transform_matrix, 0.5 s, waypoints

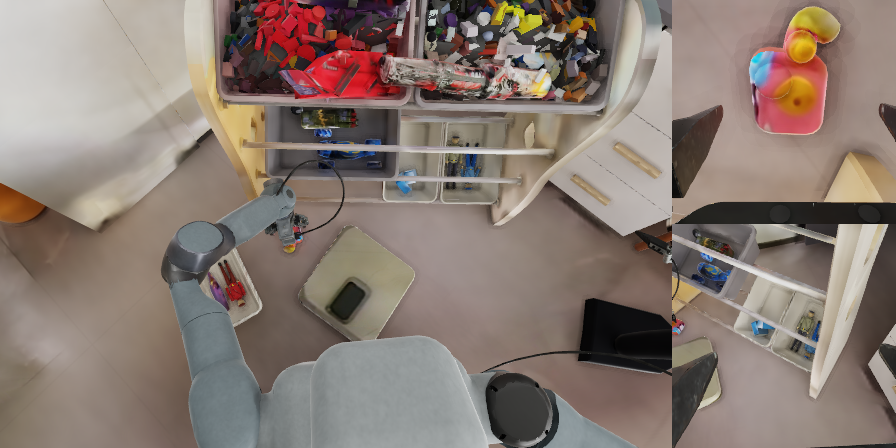R 295 -578 689, 72 37 -59, 47 -88 1, 101. L 509 174 73, -1 0 -100, -16 99 0, 97. Camera 102 48 1452, 29 -3 -96, -9 -100 0
right matrix: 0.515 0.468 0.718 0.295 0.281 -0.884 0.375 -0.578 0.810 0.009 -0.586 0.689; gripper: 0.101
left matrix: -0.988 -0.157 -0.008 0.509 -0.157 0.988 -0.003 0.174 0.008 -0.002 -1.000 0.073; gripper: 0.097

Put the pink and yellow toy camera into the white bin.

left matrix: -0.986 -0.168 0.002 0.513 -0.168 0.986 0.004 0.166 -0.002 0.004 -1.000 0.028
